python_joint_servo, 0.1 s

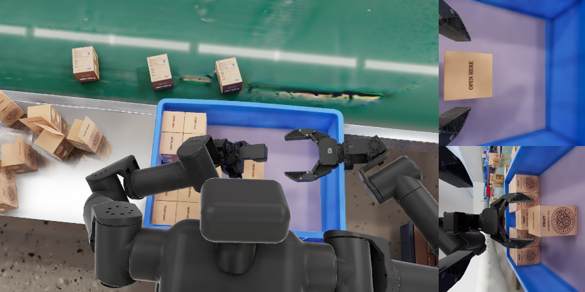R joints 4 -71 14 -119 134 0 -58, 307 -121 255, -5 94 -33, -100 -5 0, 101. L joints -32 27 -64 -129 -10 79 -53, 304 -53 92, 3 -50 -87, -100 -6 0, 105. Camera -33 31 1323, 32 2 -95, 11 -99 1
right.servo_j([0.068, -1.241, 0.243, -2.080, 2.340, -0.006, -1.004])
right.gripper.move(0.101)
left.servo_j([-0.556, 0.473, -1.123, -2.259, -0.176, 1.387, -0.921])
left.gripper.move(0.105)

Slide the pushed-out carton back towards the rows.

right.gripper.move(0.100)
left.servo_j([-0.566, 0.429, -1.139, -2.233, -0.182, 1.406, -0.912])
left.gripper.move(0.082)
